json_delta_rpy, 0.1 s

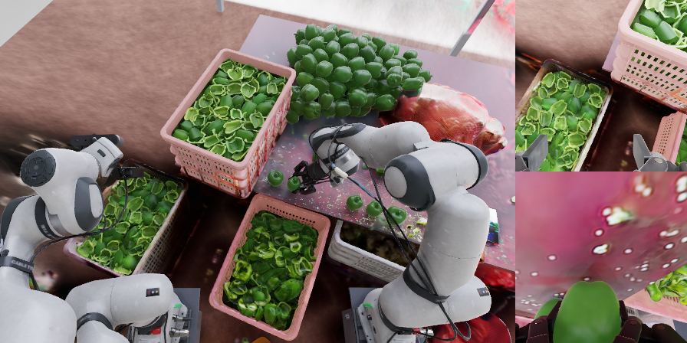R 479 -98 37, -11 66 -75, -98 -18 -1, 58. L 346 441 390, 45 -2 -89, 2 -100 3, 89. Camera -82 37 1186, 48 1 -88, 0 -100 -1

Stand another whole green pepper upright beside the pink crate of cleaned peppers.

{"right": {"grip": 0.20}}
